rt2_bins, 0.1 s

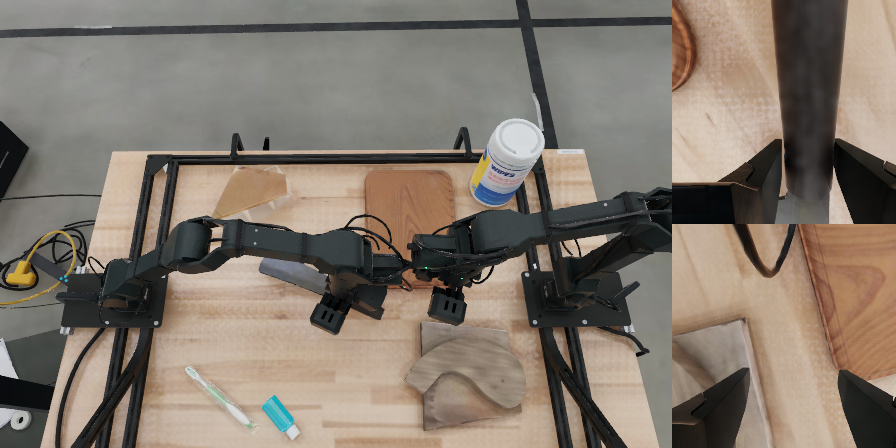R -5 -199 128, 0 12 -99, 95 -30 -3, 47. L -6 6 55, -1 3 -100, -91 42 2, 26. Camera -298 1 1024, 43 2 -90, 0 -100 -2

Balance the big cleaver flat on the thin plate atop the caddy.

0 128 128 128 128 128 128 101 133 136 142 128 128 115 255
